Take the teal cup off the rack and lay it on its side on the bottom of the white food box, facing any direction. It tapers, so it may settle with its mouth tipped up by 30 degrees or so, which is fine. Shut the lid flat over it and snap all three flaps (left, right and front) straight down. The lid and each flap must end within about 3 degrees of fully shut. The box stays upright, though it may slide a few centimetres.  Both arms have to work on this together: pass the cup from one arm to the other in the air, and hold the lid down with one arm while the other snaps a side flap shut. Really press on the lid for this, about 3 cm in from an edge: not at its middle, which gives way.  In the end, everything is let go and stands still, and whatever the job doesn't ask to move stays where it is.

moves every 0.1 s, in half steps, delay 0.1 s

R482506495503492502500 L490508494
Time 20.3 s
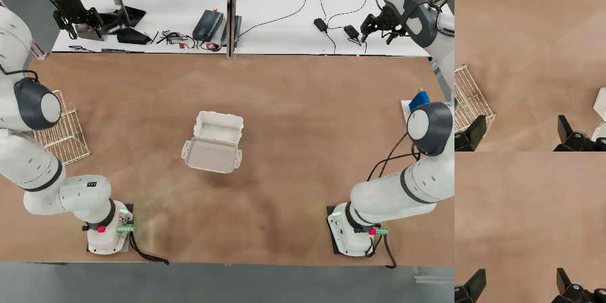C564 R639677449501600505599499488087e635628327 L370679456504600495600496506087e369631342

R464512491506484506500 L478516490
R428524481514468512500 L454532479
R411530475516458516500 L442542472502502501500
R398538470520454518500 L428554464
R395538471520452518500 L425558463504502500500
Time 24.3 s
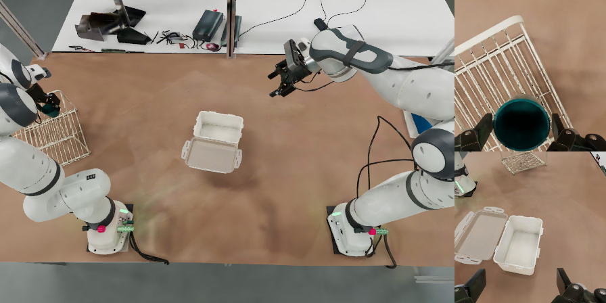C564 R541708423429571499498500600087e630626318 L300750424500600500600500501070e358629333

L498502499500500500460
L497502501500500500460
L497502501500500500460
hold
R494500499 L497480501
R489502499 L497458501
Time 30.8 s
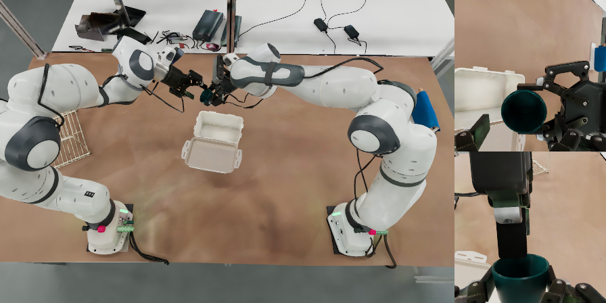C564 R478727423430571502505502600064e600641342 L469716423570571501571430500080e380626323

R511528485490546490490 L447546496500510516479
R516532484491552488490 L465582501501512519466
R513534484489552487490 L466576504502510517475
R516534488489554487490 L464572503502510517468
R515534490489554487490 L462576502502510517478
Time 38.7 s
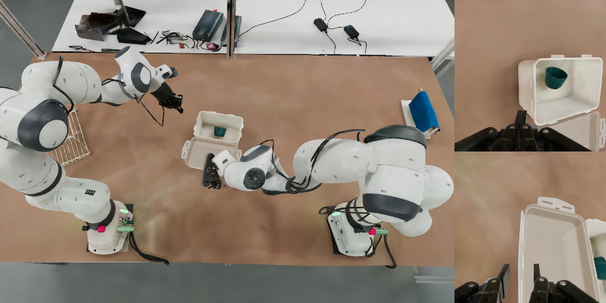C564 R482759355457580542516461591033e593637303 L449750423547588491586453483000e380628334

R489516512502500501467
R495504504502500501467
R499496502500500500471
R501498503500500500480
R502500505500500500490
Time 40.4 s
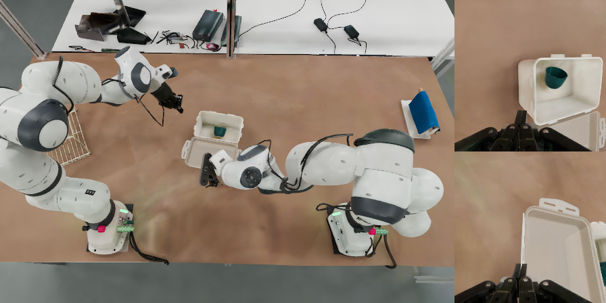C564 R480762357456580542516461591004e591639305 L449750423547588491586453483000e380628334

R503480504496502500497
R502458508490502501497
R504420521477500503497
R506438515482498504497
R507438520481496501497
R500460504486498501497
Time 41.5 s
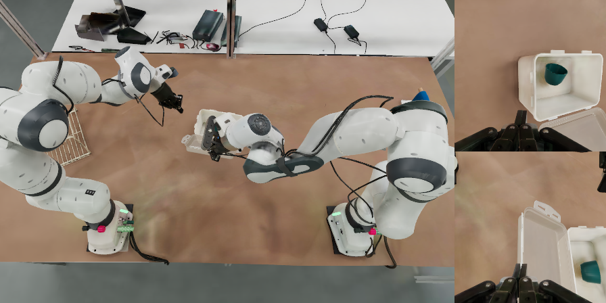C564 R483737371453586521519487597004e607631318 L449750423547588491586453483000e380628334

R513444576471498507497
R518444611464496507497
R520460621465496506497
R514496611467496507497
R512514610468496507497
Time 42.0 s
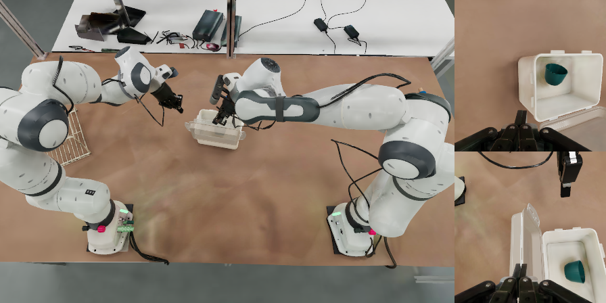C564 R488725396449586497519515597004e607633326 L449750423547588491586453483000e380628334

R515538609468496507497
R512554601467496507497
R509566587467496507497
R504566583467496509497
R501580567467496509497
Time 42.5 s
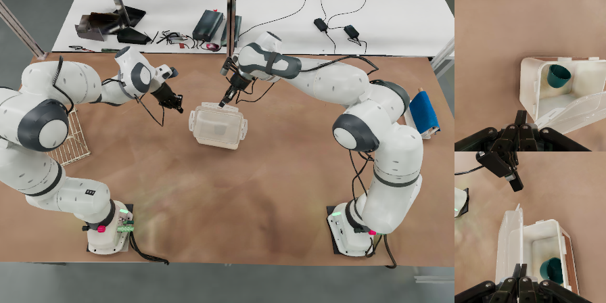C564 R494739425445578472518544588004e595649349 L449750423547588491586453483000e380628334

R499592555467498509497
R494576531476498507497 L515504497
R488554516483498506497 L532508495
R486526501487498507497 L569520488
R487520499487498507497 L591528484
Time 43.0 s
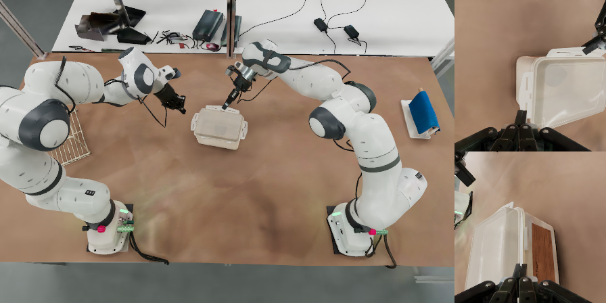C564 R496762436442568455516564576004e592673370 L454751422546588491586453483000e381629336

R492510502494498506514 L594530484
R491498504500498504512 L579528489
R493498512503500502511 L541526496
R496492516 L519528499
R498502520 L499522502
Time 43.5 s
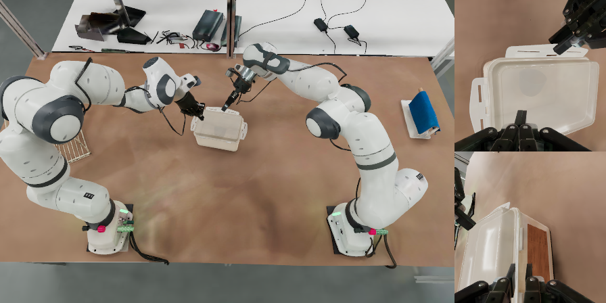C564 R496766438440565452514567573016e592680373 L472759418547588491586453483000e387633344

R498514515 L500514500
R493524505 L500508500
R490522497 L503508499
R489514491 L503506499
R489512487 L503504499
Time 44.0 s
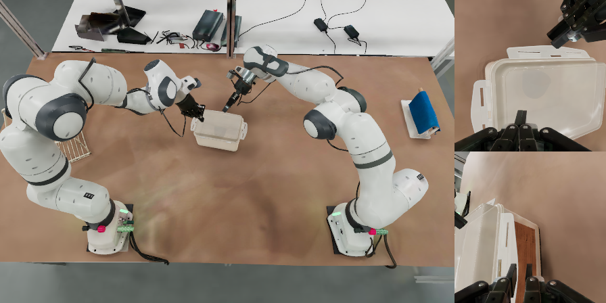C564 R497773440441565452514567573016e592685375 L472761418546588491587453483000e387634346

R487502482 L501504498
R487494482 L501504498
R486486483 L501504498
R488486484 L501504498
R490488490 L501504498
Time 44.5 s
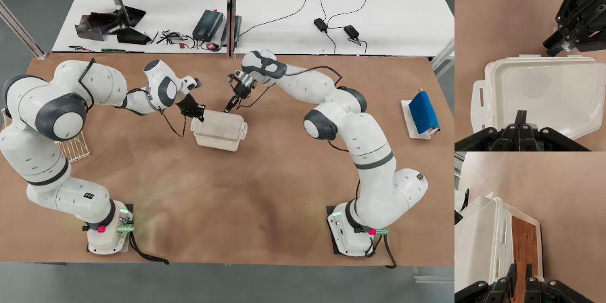C564 R496775436441565453515567573016e591684374 L472761418546588491587453483000e387634346

R490488490 L501504498
R494484506 L501504498
R500480525 L501504498
R534466517510500503495 L501504498
R537470500511500504495 L501504498
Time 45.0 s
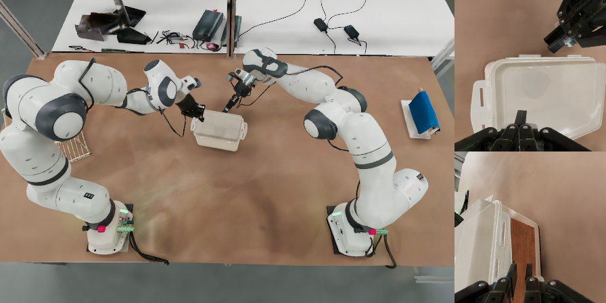C564 R499774440440566454514565574015e593679373 L472761418546588491587453483000e387634346

R560458471518502505500 L501504498
R576456467524504506494 L501504498
R609452458530508508494 L501504498
R595448429534508510491 L501504498
R569460410536508509495 L501504498
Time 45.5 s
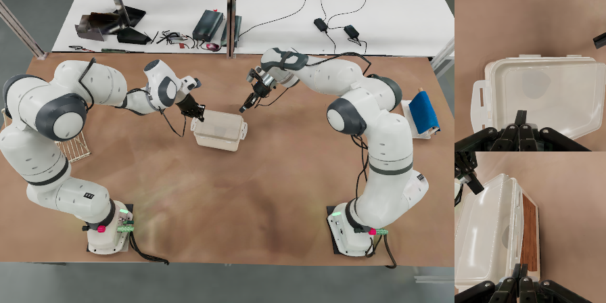C564 R520765434437571469515550585004e601655362 L472761418546588491587453483000e387634346

R519484392536506506500 L501504498
R487494387533506507500 L501504498
R472498415523504504500 L501504498
R485498446516504504500 L501504498
R491490483507502504500 L501504498
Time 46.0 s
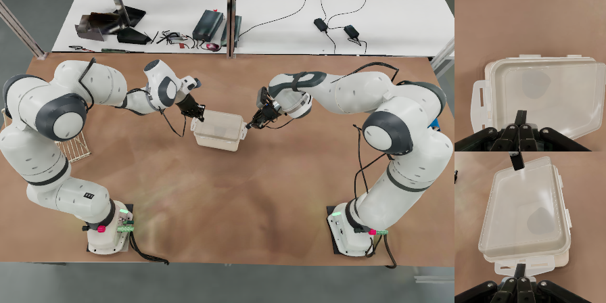C564 R524762409433574491518528594000e610636340 L472761418546588491587453483000e387634346

R497494494 L501504498
R494494499 L501504498
R494492499 L501504498
R494494499 L501504498
R494494499 L501504498
R494494499 L501504498
R494494499 L501504498
R494494499 L501504498
R497494498 L501504498
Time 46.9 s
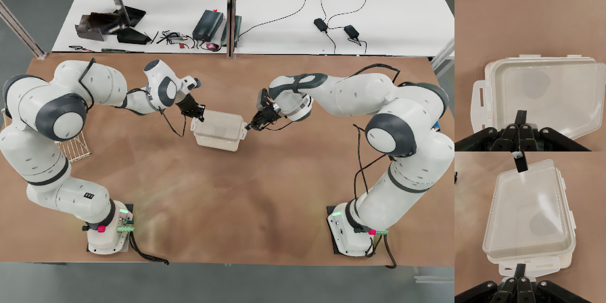C564 R523762408432573493518526595000e610635338 L472761418546588491587453483000e387634346

R499496497 L501504498
L501504498
L501504498
L501504498
L501504498
L501504498
L501504498
L501504498
R500516500 L501506498
R500532500 L501506498
R501546498502502501500 L501506498
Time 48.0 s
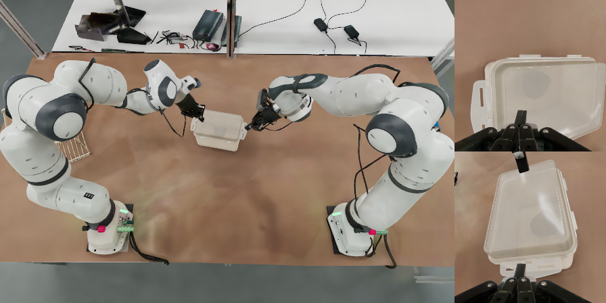C564 R523763408432573493518526595000e610635339 L472761418546588491587453483000e387634346

R500546500 L501506498
R495540502 L501506498
R492536502 L501506498
R483520506 L501506498
R481508505 L501506498
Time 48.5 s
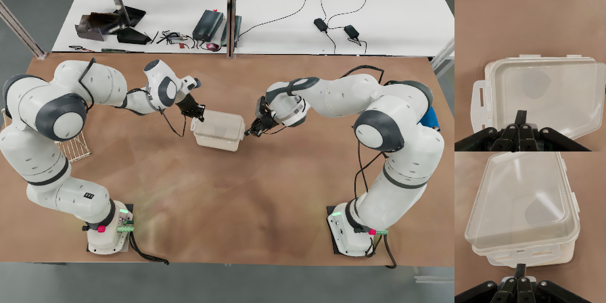C564 R522774407432573494519526595000e606639344 L472761418546588491587453483000e387634346

R480500507 L501506498
R484504505 L501506498
R491504504 L501506498
R492502502 L501506498
R507498499 L501506498
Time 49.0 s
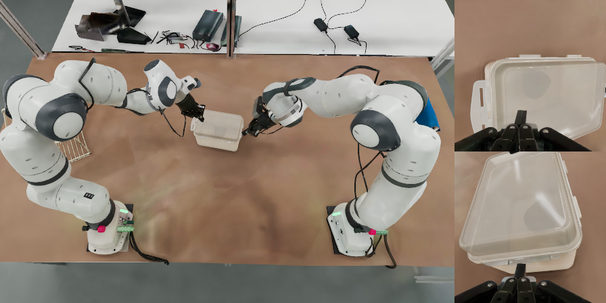C564 R520774408432573494519525595000e605640344 L472761418546588491586453483000e387634346

R525496496 L501506498
R526458494 L501498498
R516418495 L503492499500502500500
R478398502 L497480501499504497500
R457414503 L488468505499504493500
R433466509 L464476507496502482500
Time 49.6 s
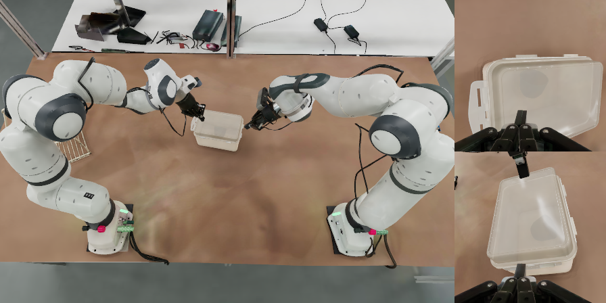C564 R519755408431572495519525595000e610634337 L472758419548587490585451482000e386633345

R424500513 L449490506494500474500
R451530509 L443508507493500471500
R477532508 L452508508494500474500
R500518504 L475520504497500485500
R499510502 L490534501499500493500
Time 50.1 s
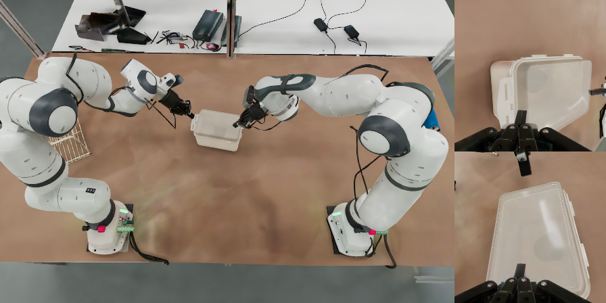C564 R509758410432573494519526595000e606637340 L460759421564575486574434485000e381633346

R497510501 L503528499
R499510502 L502518501
R498506503 L501516503
R499506502 L502524501
R499506502 L501534503
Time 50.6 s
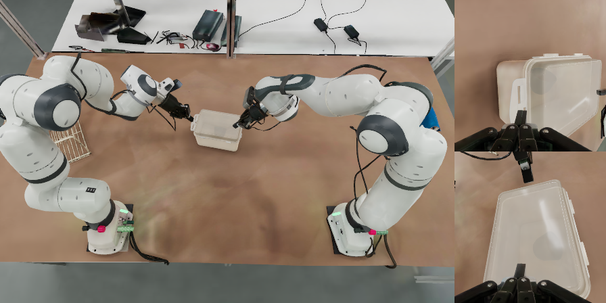C564 R509760409432573494519526595000e605638340 L459766421566574486573433485000e381635351

R499506502 L501534503
R499506502 L506530501
R499506502 L510526499
R499506502 L514514499
R499506502 L514506499
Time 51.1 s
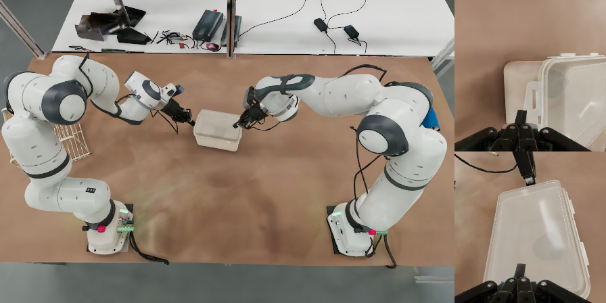C564 R509760409432573494519526595000e605638341 L461774421566574486573433485000e382639357

R499506502 L516498500
R499506502 L514498499
R499506502 L509498500
R499506502 L509498500
R499506502 L509498500
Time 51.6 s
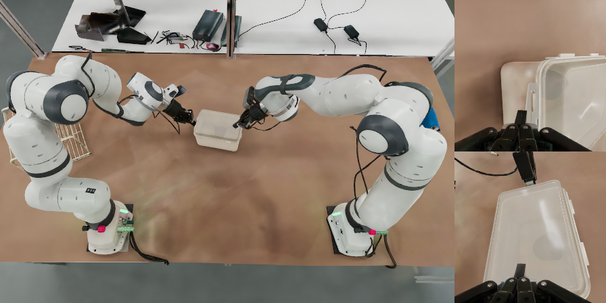C564 R509760410432573494519526595000e606637340 L462775420566574486573433485000e382639357

R499506502 L509498500
R499506502 L509498500
R499506502 L509498500
R499506502 L509498500
R499506502 L509498500
R499506502 L509498500
R499506502 L509498500
R499506502 L509498500
R499506502 L509498500
R499506502 L509498500
R499488502 L492496502
R499470502 L474494506
R513452498498502499514 L456478510500500500514
R529448493498500499513 L448464507500502500513
R543468489498498499525 L464452503500502500526
R543482489498500499515 L477456501500500500516
R543490489500500500530 L482456499499500502530
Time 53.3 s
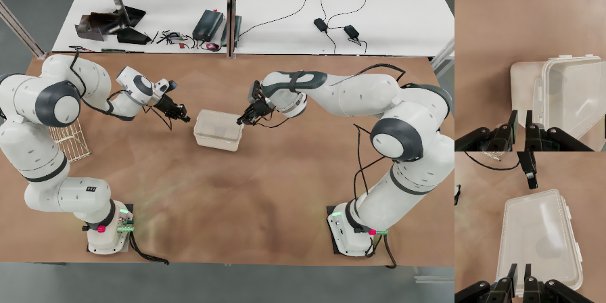C564 R515750409432573495520526594023e612633334 L453767423566574486572433484021e379635351

R543486489500498500521 L479456500499500502522
R543482489499498502528 L479454500500500500529
R542484491500498500519 L479456500500500500520
R541486488500500500531 L479458500499500502528
R541486488498500499525 L478454502499500502519
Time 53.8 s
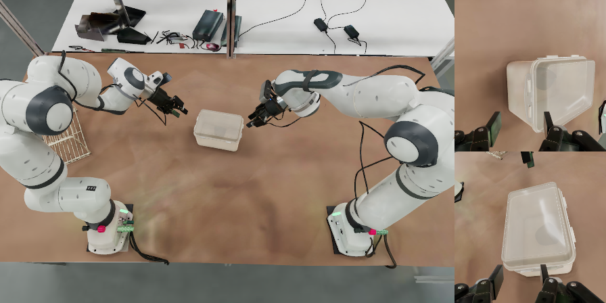C564 R525747407431573495520525595055e618630329 L449757424566574486573433485058e378632344

R540486490498500499528 L481458501500502500528
R536486493500498500519 L484464500500502500522
R519492495500498500509 L491482500500500500513
R506498497 L497494498
hold
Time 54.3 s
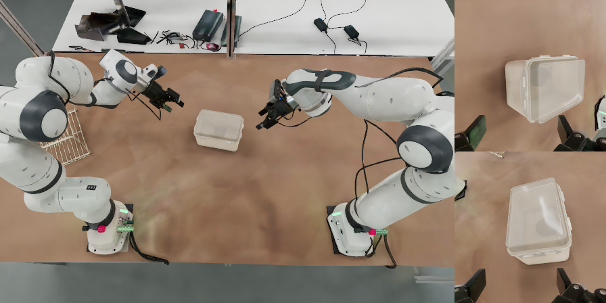C564 R533744406431573495520525595088e622628325 L446749424565574486573433484087e377629338

hold
hold
hold
hold
hold
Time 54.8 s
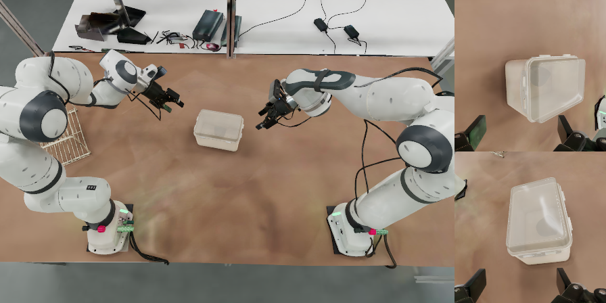C564 R532744406432573494519526595087e622628325 L446749424565574486573433484087e377629338

hold
hold
hold
hold
hold
